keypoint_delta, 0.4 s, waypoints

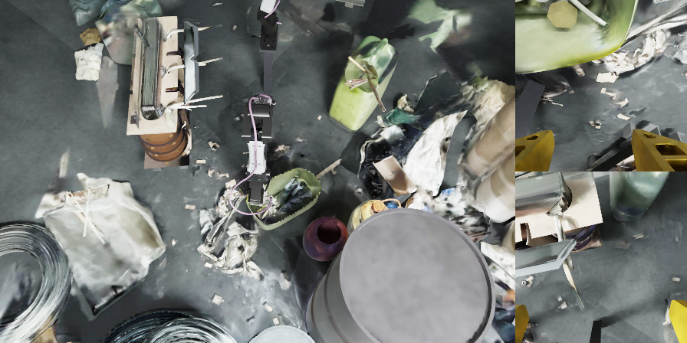R -224 1041 1457, -50 87 3, 9 1 100, 94. L -30 1506 696, -16 96 25, -85 0 -53, 53. Camera 1759, 0 89 45, 100 0 0

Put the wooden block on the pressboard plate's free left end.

R500500500 L559588500477489513478489527
